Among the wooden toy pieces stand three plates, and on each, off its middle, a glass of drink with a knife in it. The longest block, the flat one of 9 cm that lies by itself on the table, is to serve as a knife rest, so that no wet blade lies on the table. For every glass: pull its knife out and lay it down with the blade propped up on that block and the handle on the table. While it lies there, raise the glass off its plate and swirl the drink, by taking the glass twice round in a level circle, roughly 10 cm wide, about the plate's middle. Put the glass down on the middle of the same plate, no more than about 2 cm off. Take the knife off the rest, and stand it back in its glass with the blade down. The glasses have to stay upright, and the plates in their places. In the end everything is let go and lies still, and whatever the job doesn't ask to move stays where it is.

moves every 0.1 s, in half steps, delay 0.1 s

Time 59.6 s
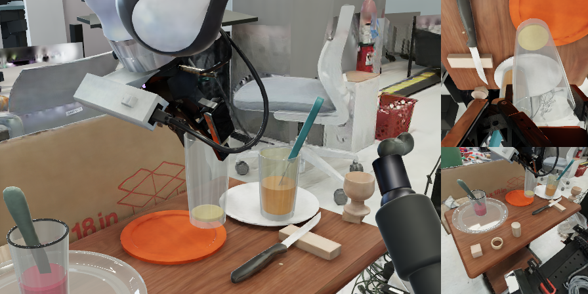C521 R494577447535587536428500569064e557460364

hold
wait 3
R500500516
R501498533
R487500559
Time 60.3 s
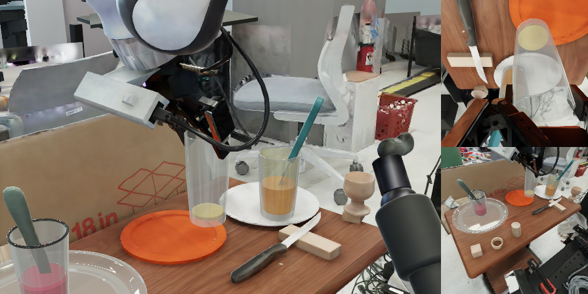C521 R494576449535587536428500569064e556462365

R473502568
R452504557
R441502544
R432500522
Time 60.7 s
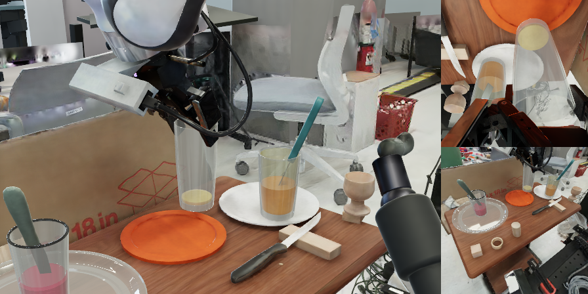C521 R486577461534587536428500569064e551469370

R427500506
R432500483
R438500468
R454502451
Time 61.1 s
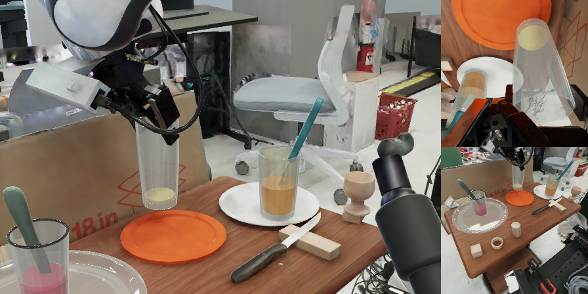C521 R472576458534587536428500569064e544476370

R466502441
R492502433
R509500430
R535498436
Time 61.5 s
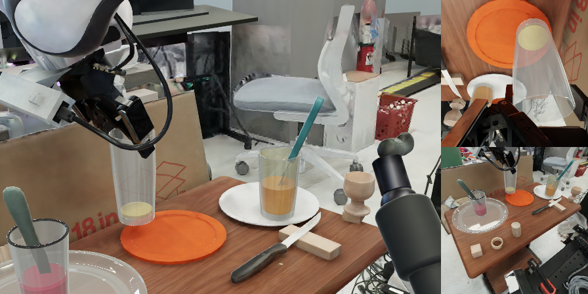C521 R469577445535587536428501569064e543473366

R545500446
R563504465
R568502478
R571502504
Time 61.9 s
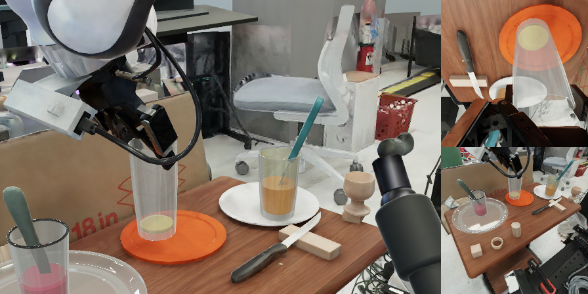C521 R480576436535587535428501569064e550464362

R569502520
R556502541
R547502554
R524500565
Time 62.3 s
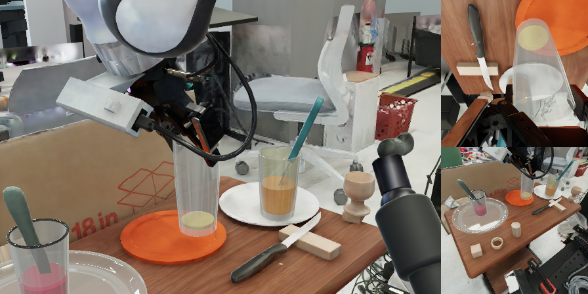C521 R493576443535587536428500569064e555460362

R509500570
R482502570
R469504567
R449502552
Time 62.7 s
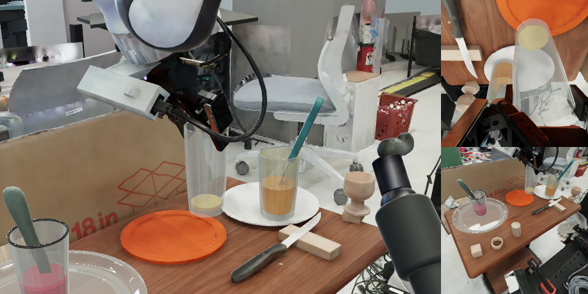C521 R492576457534587536428500569064e553465367

R437502541
R429502517
R426502500
R433500479
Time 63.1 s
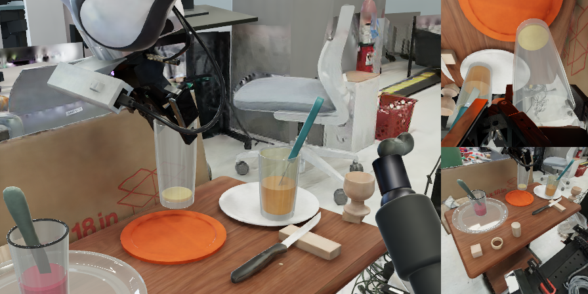C521 R478577461534587536428500569064e546474370

R440500466
R458502448
R471500438
R497500432
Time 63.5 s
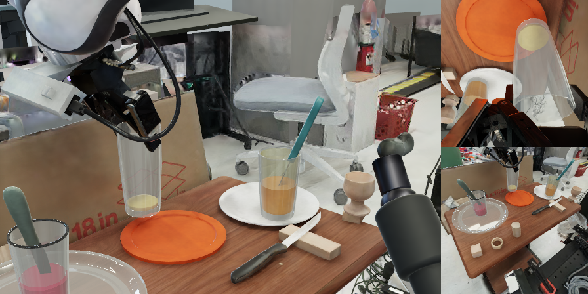C521 R468577451535587536428500569064e542476368

R515500432
R538500439
R548502449
R564502469
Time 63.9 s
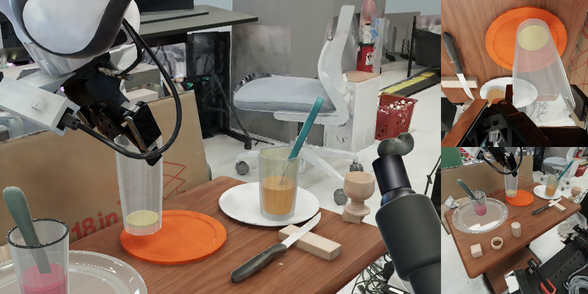C521 R474576438535587535428501569064e546468362

R569502483
R572502510
R569502524
R554502543
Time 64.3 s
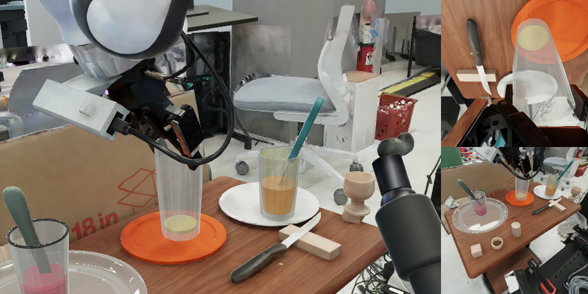C521 R488576438535587535428501570064e553461360

R543502555
R520500566
R504502573
R472504559
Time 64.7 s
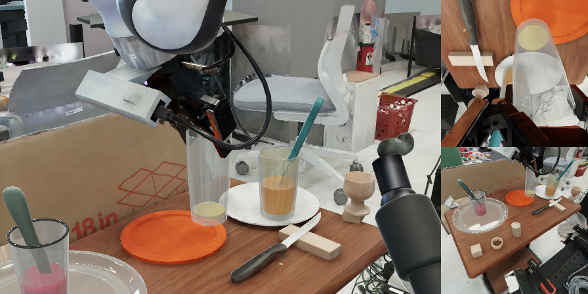C521 R494576451534587536428500569064e555461363

R455504545
R443502508
R445502488
R463504482
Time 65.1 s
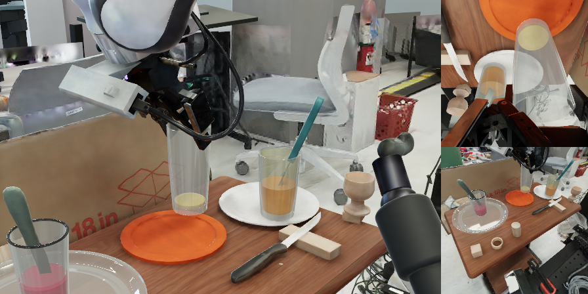C521 R484577454534587536428500569064e550467367

R481510483
R494514482
R493516476
R491510484
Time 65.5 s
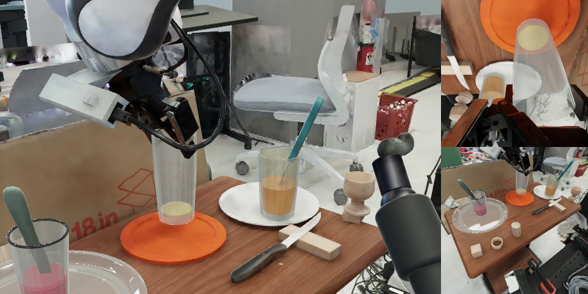C521 R481579450535587535428501569064e548468366

R498510498
R502514502
R500518502
R498518500
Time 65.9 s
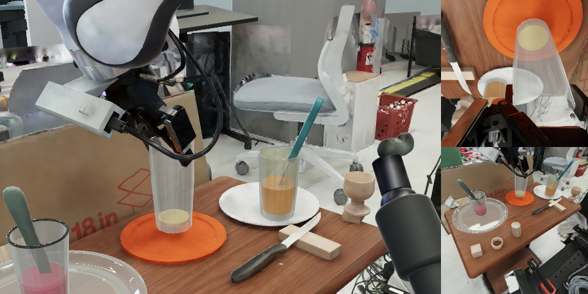C521 R481581449535587535428501569064e547469366

R498512502
R500512502
R500512502
R500510502
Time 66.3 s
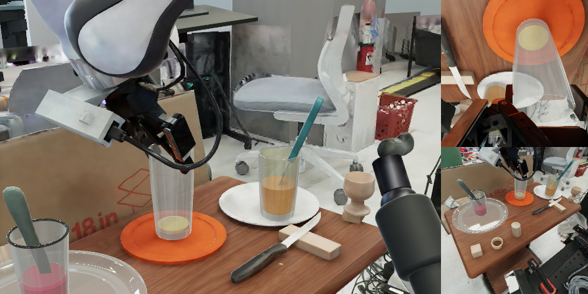C521 R481583449535587535428501569064e547470366

R499504504
hold
hold
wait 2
R498502502502500500525
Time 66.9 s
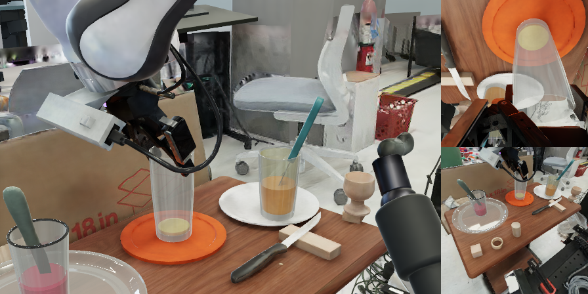C521 R481584449535587535428500569064e547470366

R498504502502500500525
R500504500500500500524
R502504500500500500515
R497492495500500500506
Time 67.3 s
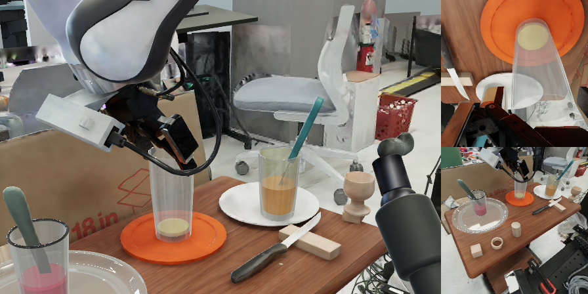C521 R481584449535587536428500569088e546470366

R490480490
R485466474
R486460462498500500500
R492472445
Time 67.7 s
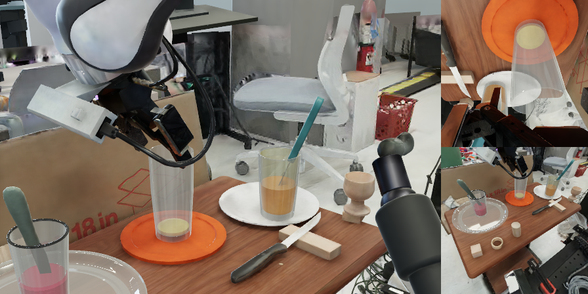C521 R478578445534587536428500569088e547467364

R499484432498498502500
R512504427497498503460
R520514431497498503460
R535528444498500502460
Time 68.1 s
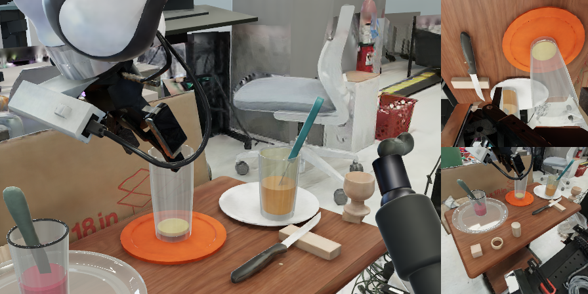C521 R479578432533588535427500568075e550462359

R540536451500500502469
R547538463500498502478
R553540473500498502488
R557540484
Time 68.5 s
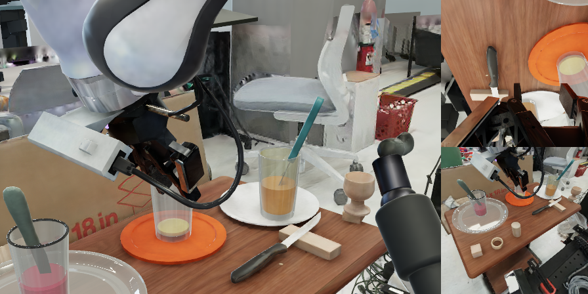C521 R488586424532588534426501568044e553458356

R554542489
R532524493
R528518494502500500500
R528518496
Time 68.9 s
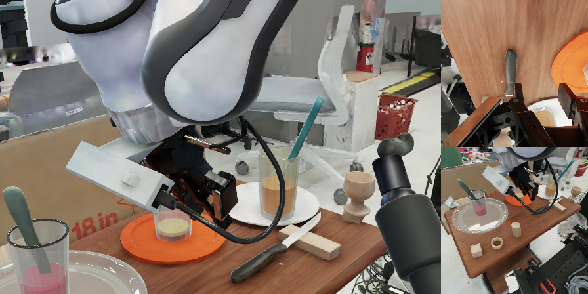C521 R496592423532588534427500568044e555457357

R534524493
R525518497
R519510498
R515510495
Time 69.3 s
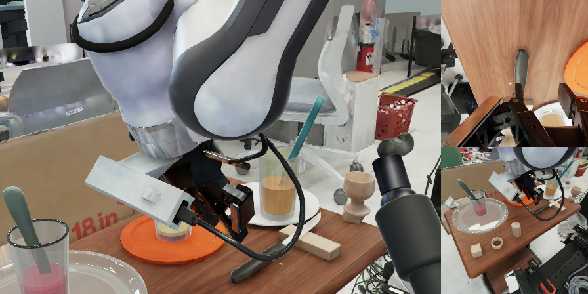C521 R501596422532588535427500568044e556457357

R515510495
R513510497
R513508497
R513508495
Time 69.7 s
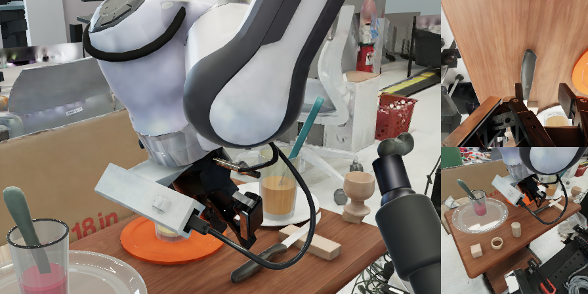C521 R503598421532588535427500568044e556457357

R513508497
R509504498
hold
hold
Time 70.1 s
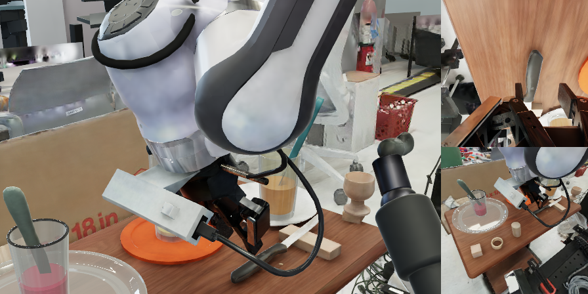C521 R505599421532588535427500568044e556457357

hold
R509516506
R514534511
R516546518
R513544517
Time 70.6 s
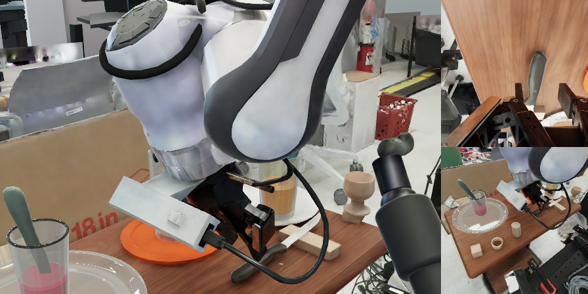C521 R508604423532588535427500568044e555459359

R507528514
R506520510
R503514507500498500460
R503510507500498500460
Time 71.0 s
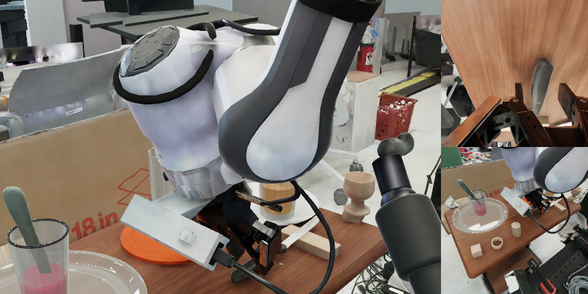C521 R509609425532588535426500567042e553461361

R501506504500500500460
R500502502500500500468
R498502502500500500478
R498502500500500500481
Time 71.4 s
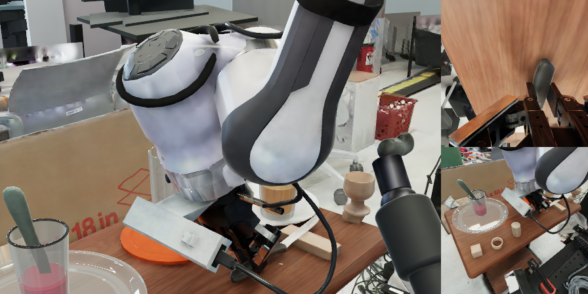C521 R509609425532588535426500567019e553461362

R500490500500500498481
R500480500500500498481
R500448498493502505490
R502424492487502511490
R505398487477502519490
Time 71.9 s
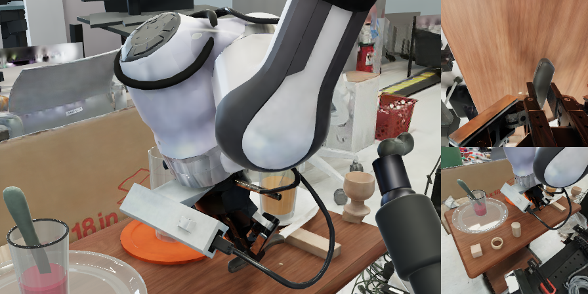C521 R508600425529590532427500568019e559457359

R505394479472502523490
R495394478468502526490
R490394481468502524490
R478396487468502524490
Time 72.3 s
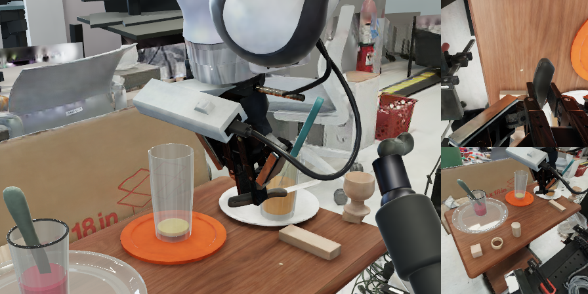C521 R508578422513598512428500569019e573447351

R473396492470502524490
R463400502470500526490
R460406505470500526490
R452414514470500524490
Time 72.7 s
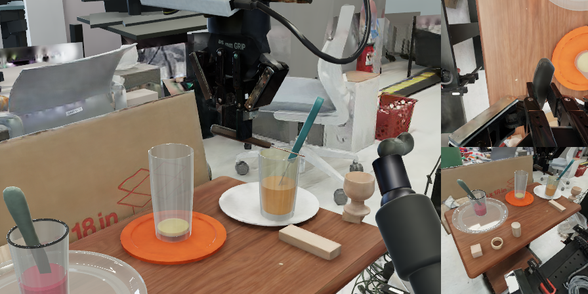C521 R501557423494600492429502570019e578445347

R451420518470500524490
R448432523470500526490
R451438526470500526490
R451444526472500526490
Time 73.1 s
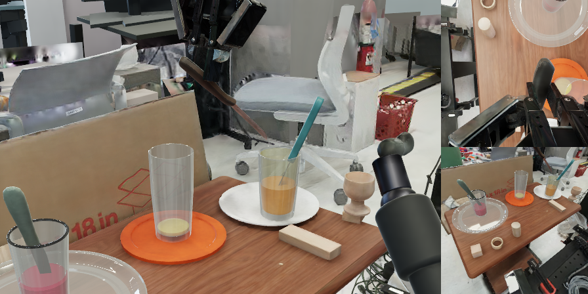C521 R491543427477593472429503570019e576447354

R447448525472500526490
R448458529472500526490
R455466529474500523490
R469480522484498517490
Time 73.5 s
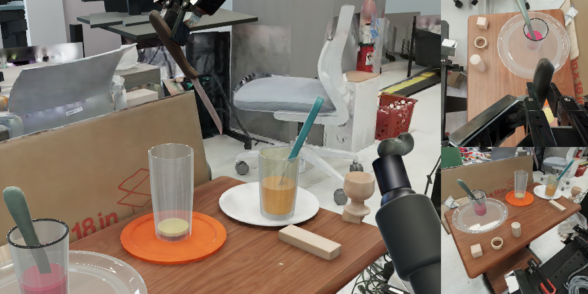C521 R481534433460580455429504570019e573453364

R474484515487498513490
R473486512487500513490
R474490517487500513490
R480494516489500512490
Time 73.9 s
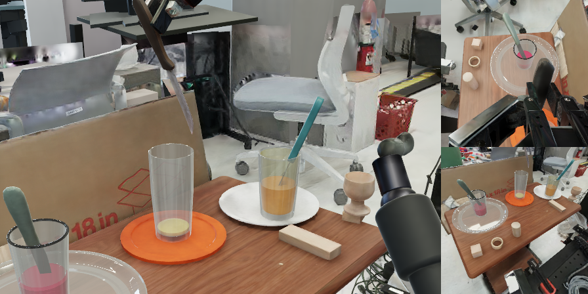C521 R476532436453572449429503570019e571458371

R484492509492498508490
R486492507492498506490
R488496508492500506490
R488496510492500508490
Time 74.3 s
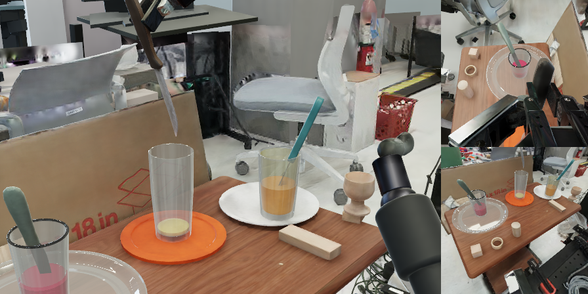C521 R473532438450567445428504570019e570462376

R488496508492500506490
R490496506495500505490
R493496503
R498494500
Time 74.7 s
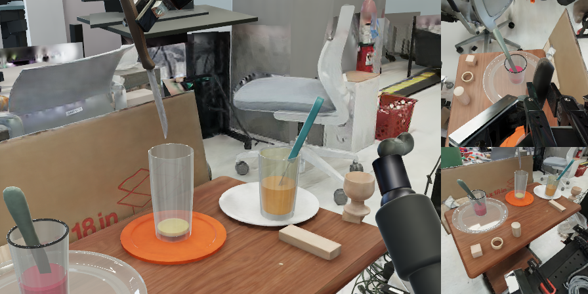C521 R471532440448564443428504570019e569465379

R498496500
hold
hold
hold
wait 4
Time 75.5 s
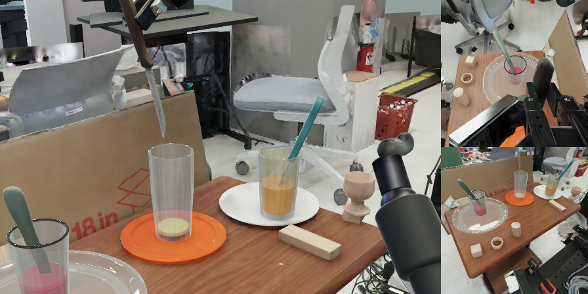C521 R471532440448563443428504570019e569465379

hold
R502508500
R503516503
R505536503500498502490
R505552505
R505560505
R505560507
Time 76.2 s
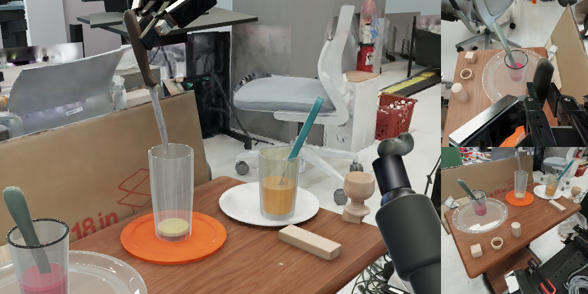C521 R472541441448562442427503569019e568467381

R505556505
R507560506
R507560506
R505554505
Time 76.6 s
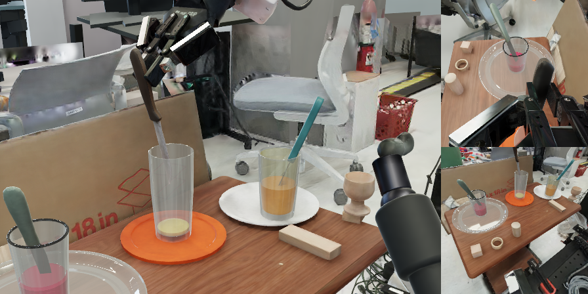C521 R473553442448562442427503569019e567471384

R503534505
R502526502
R503524503
R503530503
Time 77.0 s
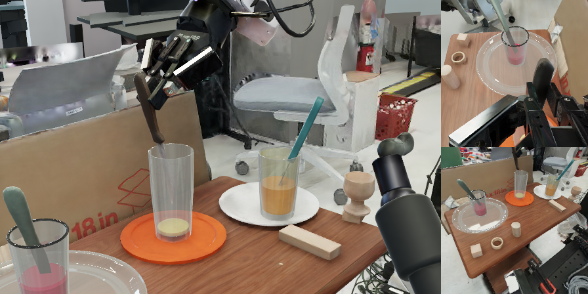C521 R474559442448562442428503569019e567473385

R503526503
R502516502
R502512502
R502516502
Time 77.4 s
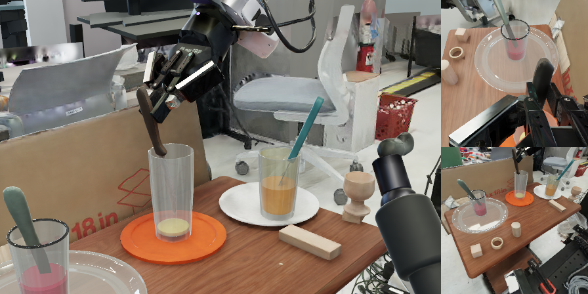C521 R474563443448562442428503569019e566475386

R502518502
R502516502
R502510502
R502504502
